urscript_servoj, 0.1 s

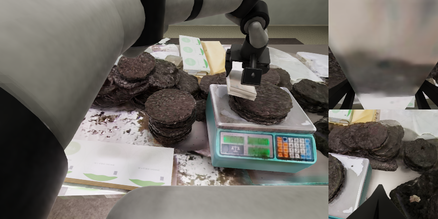R joints -40 113 -32 -98 88 29 -31, 472 -545 431, 74 7 -67, 9 -100 0, 0. L joints -89 -8 -70 -55 -27 -44 -67, 514 -186 324, 25 -6 -97, 22 98 0, 71. Torso joints 549. Base. Camera 62 60 628, 70 0 -72, 0 -100 0
servoj([-0.7049, 1.9685, -0.5569, -1.7126, 1.5373, 0.5076, -0.5350]) # right
rq_move(255) # right
servoj([-1.5481, -0.1459, -1.2144, -0.9656, -0.4795, -0.7670, -1.1685]) # left
rq_move(55) # left
set_torso([0.549])
set_base([0.000, 0.000, 0.0000])

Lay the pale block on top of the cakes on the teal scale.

rq_move(119) # left
set_base([0.002, -0.010, -0.0075])
